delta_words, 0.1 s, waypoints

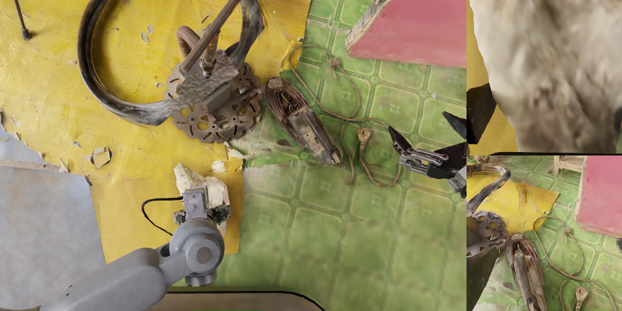R 339 534 118, -21 60 77, 97 0 26, 101. L -51 855 -55, -3 99 16, 99 1 13, 93. Camera 909, 3 99 10, 100 -3 0

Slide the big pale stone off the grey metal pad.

L right 2 down 10 near 4 tipaway 0 close 36
